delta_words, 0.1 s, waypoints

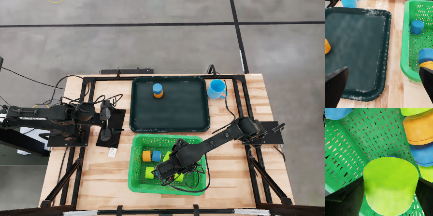R 24 902 159, -24 94 23, -50 8 -86, 51. L -201 839 317, 83 54 11, 13 0 -99, 80. Camera 1036, -1 91 42, 100 1 0

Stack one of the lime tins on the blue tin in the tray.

R right 23 up 28 away 3 tipnear 9 cw 24 tipleft 9 close 13 L right 0 tipaway 0
